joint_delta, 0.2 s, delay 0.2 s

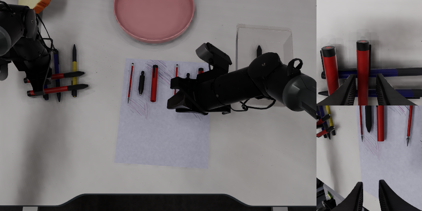R joints 21 108 -59 62 45 -22, 311 -44 98, 5 70 -72, -6 -71 -70, 19. L joints -3 126 -87 0 57 -106, 413 265 24, -2 0 -100, 98 18 -2, 24. Camera -2 -4 864, 37 0 -93, 1 -100 0

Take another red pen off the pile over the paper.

R500505503505497491499 L497500506500499506501
